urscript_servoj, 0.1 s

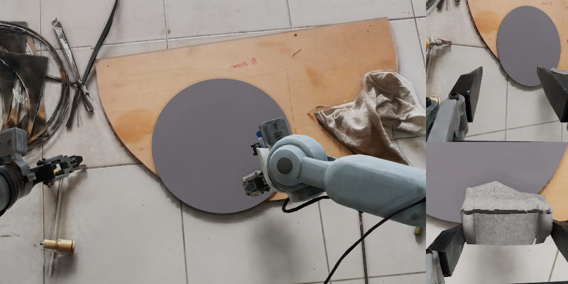R joints -10 62 -64 83 118 -33 53, 432 -72 102, 14 4 -99, 27 -96 0, 80. L joints 15 -2 44 -112 -123 29 -17, 430 302 328, 43 -36 -83, 7 -90 43, 55. Camera 134 63 1331, 31 -2 -95, -5 -100 0
servoj([-0.1730, 1.0734, -1.1083, 1.4517, 2.0540, -0.5809, 0.9182]) # right
rq_move(54) # right
servoj([0.2581, -0.0387, 0.7643, -1.9598, -2.1518, 0.5084, -0.2975]) # left
rq_move(117) # left

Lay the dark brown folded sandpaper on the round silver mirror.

servoj([-0.0889, 1.1625, -1.1831, 1.3407, 2.1187, -0.5680, 0.8800]) # right
rq_move(65) # right
